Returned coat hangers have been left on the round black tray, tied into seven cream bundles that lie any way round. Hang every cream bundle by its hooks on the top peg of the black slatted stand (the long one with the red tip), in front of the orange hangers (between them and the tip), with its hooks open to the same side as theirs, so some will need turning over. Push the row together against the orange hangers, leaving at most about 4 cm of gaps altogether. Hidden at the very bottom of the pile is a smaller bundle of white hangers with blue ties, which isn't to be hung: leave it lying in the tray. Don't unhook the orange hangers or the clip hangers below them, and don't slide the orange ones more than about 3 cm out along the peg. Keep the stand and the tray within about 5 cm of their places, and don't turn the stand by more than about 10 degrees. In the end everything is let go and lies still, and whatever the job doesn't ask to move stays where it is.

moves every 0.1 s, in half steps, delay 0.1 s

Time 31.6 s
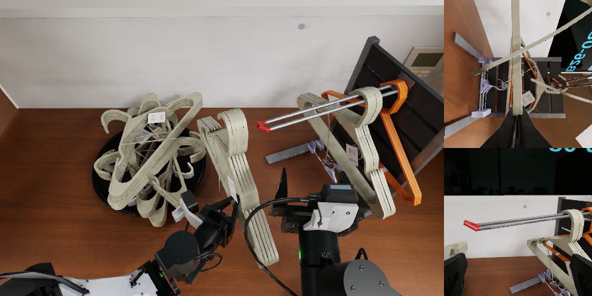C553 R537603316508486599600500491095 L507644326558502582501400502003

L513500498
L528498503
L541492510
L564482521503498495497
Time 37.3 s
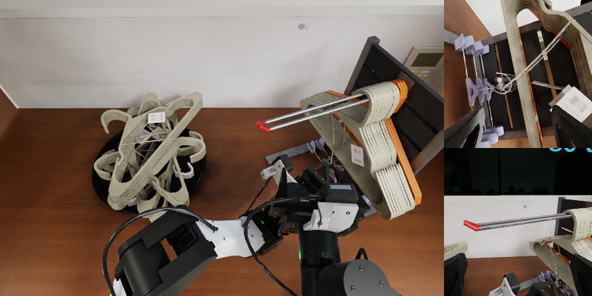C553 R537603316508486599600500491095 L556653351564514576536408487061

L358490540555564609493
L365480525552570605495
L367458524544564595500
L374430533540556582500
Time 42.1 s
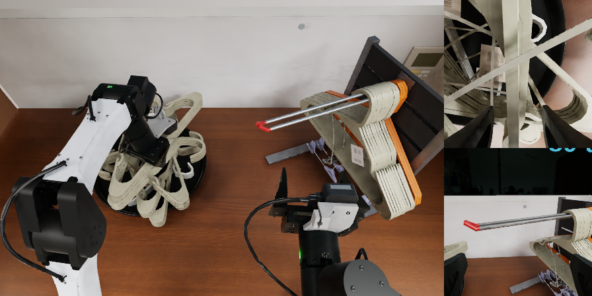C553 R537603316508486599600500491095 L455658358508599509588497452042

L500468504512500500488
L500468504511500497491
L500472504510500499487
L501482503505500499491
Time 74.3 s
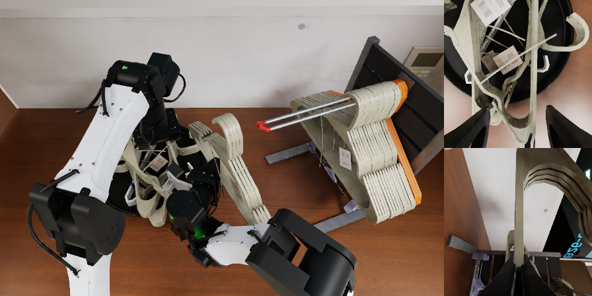C553 R496646354536500593497400501006 L460642362491597522594501535051

R505502503
hold
hold
hold
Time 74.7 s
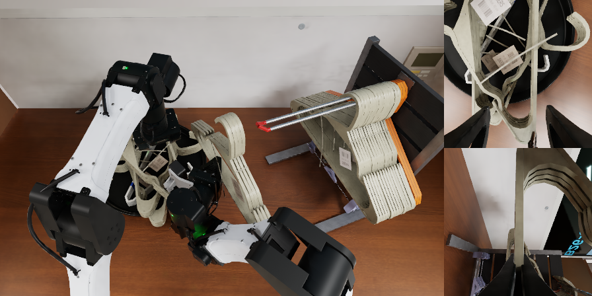C553 R496647354538500593498400501006 L460642362491597522594501535051

hold
L500496500
L500496500
R504500500 L502502508
R510500499 L504510516
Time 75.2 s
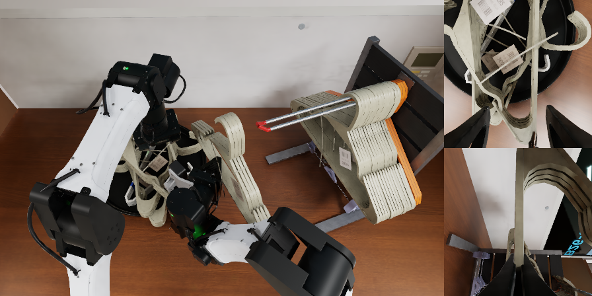C553 R496647354538501592498400501006 L460642362491597522594501535051

R522500499 L508532535502500501500
R533500499 L511554553
R550500502 L513582565498498503500
R560494505502498501495 L511598572498498503500
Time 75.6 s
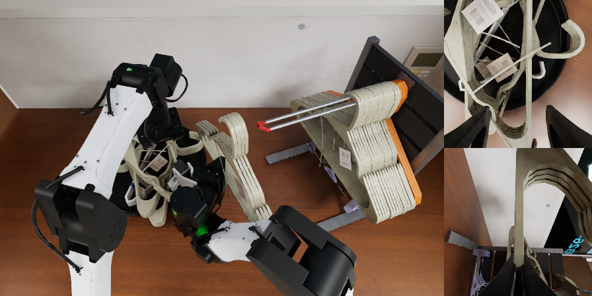C553 R500648355540501592497400503006 L462646367491597524594500535051

R569482513504500505495 L507594560
R575476519504500505495 L500588547500500504500
R589478527504500505495 L493582524497500505500
R599482533504500505495 L487586511493500508500
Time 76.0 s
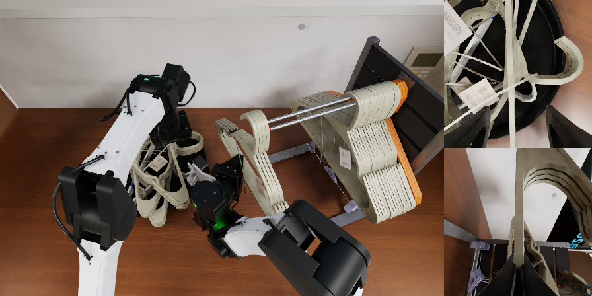C553 R515650359545501589497400503006 L465660377493596528594497534051

R606484537505500503495 L486572501490498508500
R608484538505498503495 L484552500491498507500
R599486537503496502495 L486536504494498506492
R589484534502494501495 L485534503494498506492
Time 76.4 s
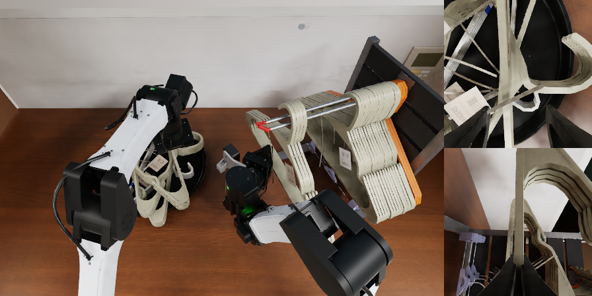C553 R533650366551502586498400503006 L465666377492596526594499533050

R570484527503492502495 L485530503495496504488
R559484523503492502495 L485530503495496504492
R547490518503492502495 L485526503495496504488
R541492517504490500495 L486524504495496504491
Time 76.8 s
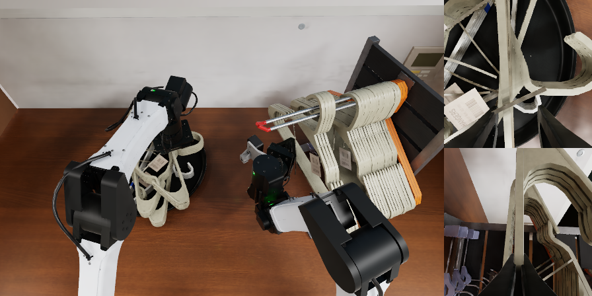C553 R548651372554502584498400504006 L464667377492596526594499533035

R534500513504490500495 L489522503495498504487
R529510510503490499495 L495518501498498503491
R526524506498490499495 L497506501499500502476
R525536505495490497495 L499500502500500500480
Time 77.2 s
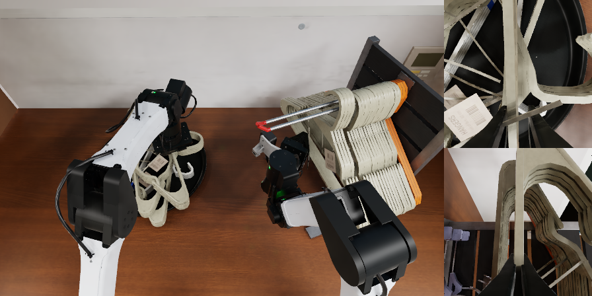C553 R556650375554500584500400500006 L463670377490597524594502534005

R522534502495490497495
R518528501497490498495
R511522497497492498495 L502494501
R509520496497494498495 L502488501
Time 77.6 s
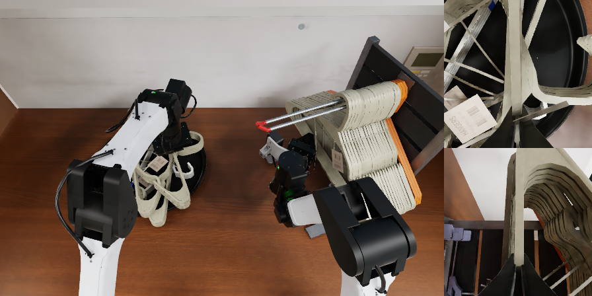C553 R560652377553500585500400500006 L463670377490597524594502534004

R504516493497494498495 L501472503
R502516492497496498495 L502456504
R503514490497496498495 L503444506
R503514490 L505434512508500498497
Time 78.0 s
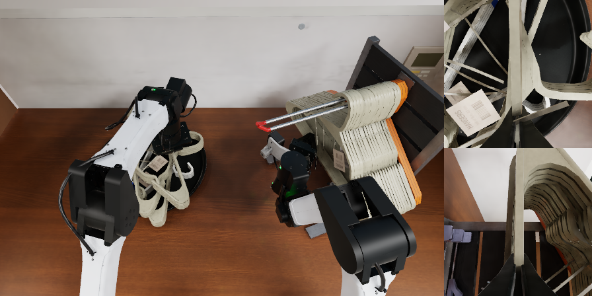C553 R561653377552500586500400500006 L462668376488597520594504534004

R503514490 L505438515511500497497
R503514490 L506446513511500497497
R502512492 L504462509508500498497
R501510494 L504472509508500498497
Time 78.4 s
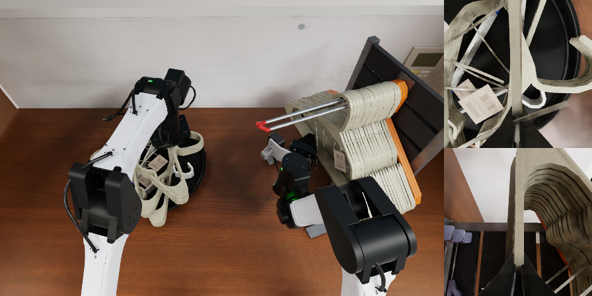C553 R561654377550500587499400501006 L462663377489597521594503534004

L505476508508500498497
L504474505506500497497
L502474504505500499497
L504474505506500497497
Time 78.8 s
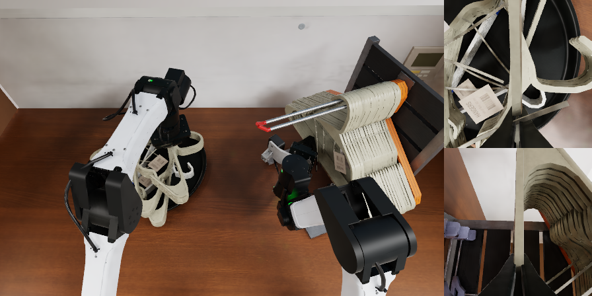C553 R561655376550501587499400502006 L462662377489597521594503534004

L503478506508500498497
L502484504
L502486504
L501486498
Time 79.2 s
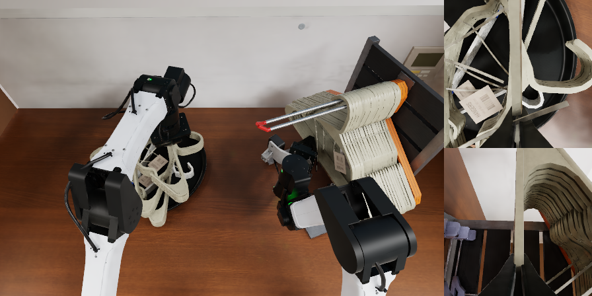C553 R561655376550501587499400502006 L463661378489597523594502534004

L501486498
L501486498
L501488498
L501488498
L499490497
L499496497
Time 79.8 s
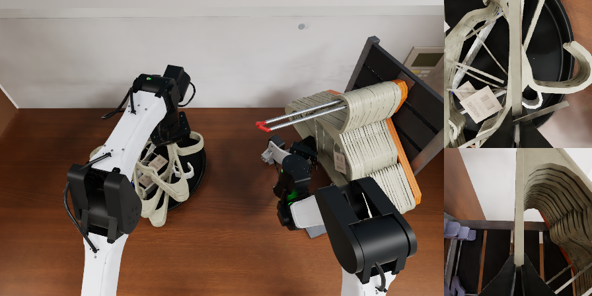C553 R561655376550501587499400502006 L463660378490596524594501534004

hold
L498504499
hold
hold
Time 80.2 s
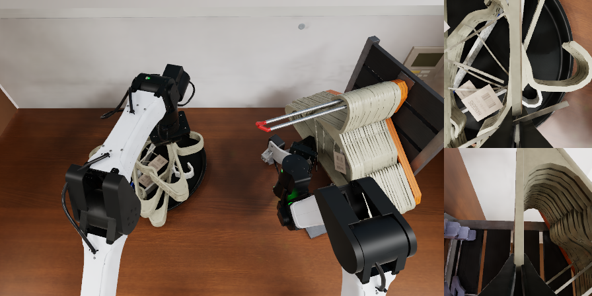C553 R561655376550501587499400502006 L463659378490596524594501534004

hold
R500494500500500500540 L503496495500510500497
R500488500500500500540 L507490492501520498497
R498488499500500500540 L514474480505546496497
R494488499500500500522 L519456472510568494497
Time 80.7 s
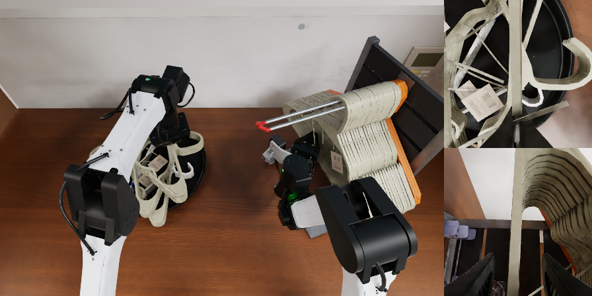C553 R562655376551501586499400502053 L463660377492596526596501528004

R487486490500498500513 L522444455520594498497
R482488483 L520438447527612502497
R468490460 L510448439533622510497
R457494442 L505458440541626517497
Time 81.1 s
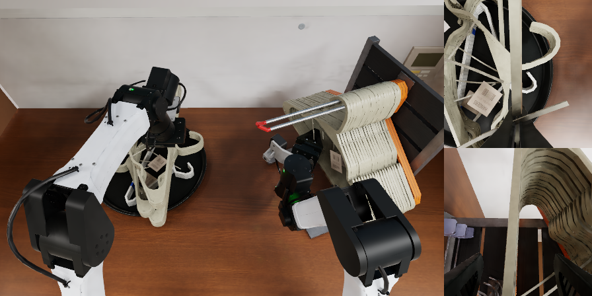C553 R562654375551501586500400502066 L465651370507592539599498489004

R439488422502498504500 L493474445549624524497
R432480411505498508500 L487484451557622526497
R433458405517496526500 L480490463565616527497
R433438405528494544500 L478494471573614526497
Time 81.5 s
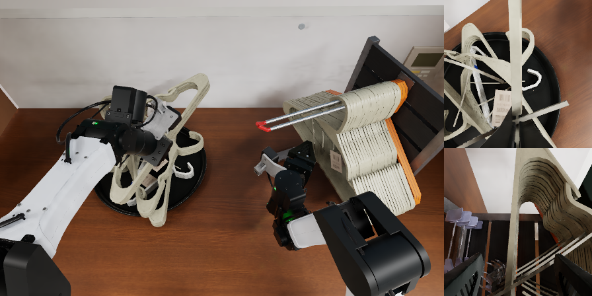C553 R553653363548502588502400501066 L460646362524579556578518440003

R438410404539488572495 L488496481581608524497
R439394402548482593495 L501494487588606519497
R447376397554476613493 L534492485591606514497
R451374394556470621495 L561492480592606510497
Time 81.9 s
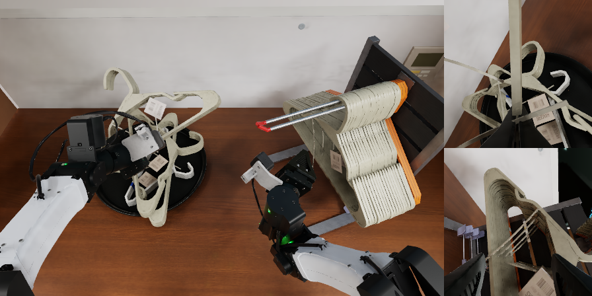C553 R543637348540501592535407486060 L452645362544555572543557430003

R460378391553464626493 L605492464586608504497
R464384388549460626495 L632506452576608501497
R476400395541458617500 L654526431561604499497
R484412405533460605500 L665532416555600497497
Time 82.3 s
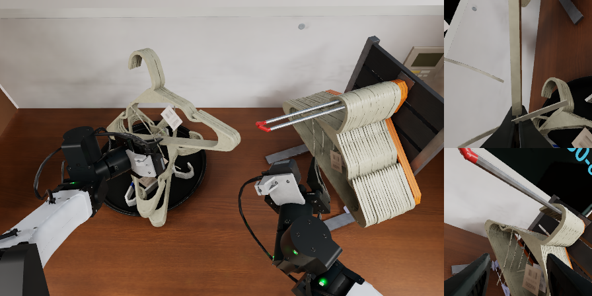C553 R537615329522493597585452478052 L464640362573522565511590458003

R489436431523468579500 L664532402546592497497
R492454451515476557500 L653536397537582496497
R492476474507486532500 L630538400527568497497
R488486488503492515500 L609538409522558499497
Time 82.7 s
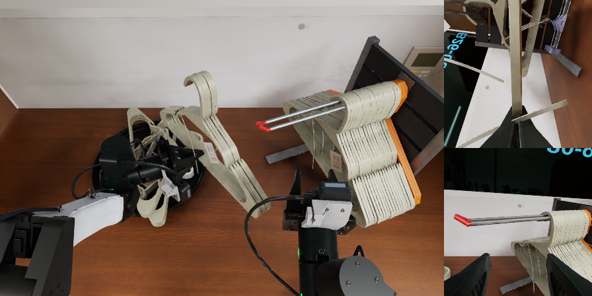C553 R538604317511486598599495488052 L490640350595505532499599487003

R489492496500494504500 L574538430513544498497
R489492496 L551536449507532500497
R489492496 L528536468497522501497
R489490496 L516534481494514503497
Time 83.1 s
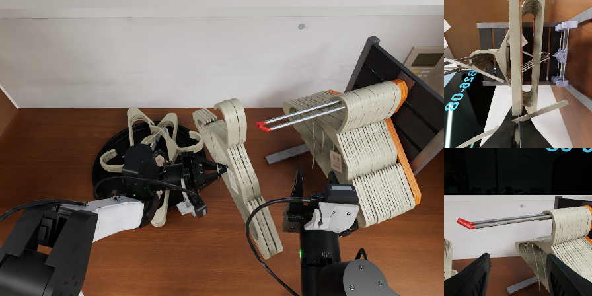C553 R538604317510486598599500489052 L502641341599500514500600500003

R492490498 L508532486492512502497
R495492497 L506532490492510502497
R497496498 L506532490492510502497
L506532490492510502497
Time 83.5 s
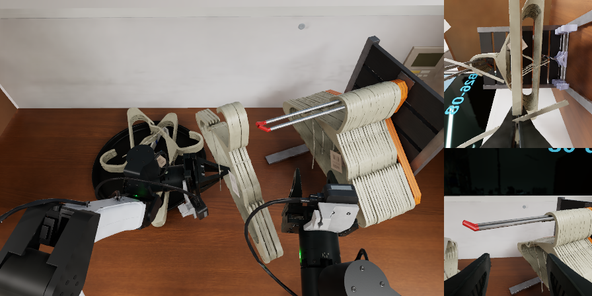C553 R537603316509486599600500491052 L502641340599500512500600501003

L505526491492508502497
L504514493495506501497
L503506495
L502502497
